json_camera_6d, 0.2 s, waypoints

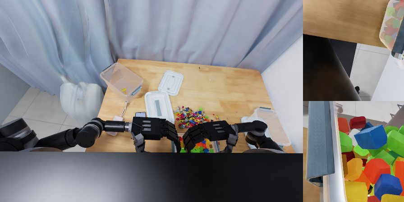R 315 282 722, -47 74 -48, -69 3 72, 106, tips -35 85 167, 35 199 218, 32 226 194, 34 244 162. L 22 245 638, 49 78 -39, -68 5 -74, 107, tips -30 -94 161, 31 -207 205, 24 -232 180, 23 -249 148. Base. Camera 914, 0 -50 -86
{"right": {"position": [0.315, 0.282, 0.722], "rotation": [-0.549, -0.675, -0.492, -0.688, 0.032, 0.725], "gripper": 0.106, "thumb": [-0.035, 0.085, 0.167], "index": [0.035, 0.199, 0.218], "middle": [0.032, 0.226, 0.194], "ring": [0.034, 0.244, 0.162]}, "left": {"position": [0.022, 0.245, 0.638], "rotation": [0.555, -0.623, -0.551, -0.676, 0.049, -0.736], "gripper": 0.107, "thumb": [-0.030, -0.094, 0.161], "index": [0.031, -0.207, 0.205], "middle": [0.024, -0.232, 0.180], "ring": [0.023, -0.249, 0.148]}, "base": [0.000, 0.000, 0.000]}

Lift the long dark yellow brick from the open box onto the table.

{"right": {"position": [0.317, 0.282, 0.722], "rotation": [-0.557, -0.665, -0.498, -0.696, 0.047, 0.717], "gripper": 0.106, "thumb": [-0.036, 0.085, 0.167], "index": [0.035, 0.199, 0.219], "middle": [0.032, 0.226, 0.194], "ring": [0.034, 0.244, 0.162]}, "left": {"position": [0.022, 0.245, 0.638], "rotation": [0.555, -0.623, -0.551, -0.676, 0.049, -0.735], "gripper": 0.106, "thumb": [-0.030, -0.094, 0.161], "index": [0.031, -0.207, 0.205], "middle": [0.025, -0.232, 0.180], "ring": [0.023, -0.249, 0.148]}, "base": [0.000, 0.000, 0.000]}
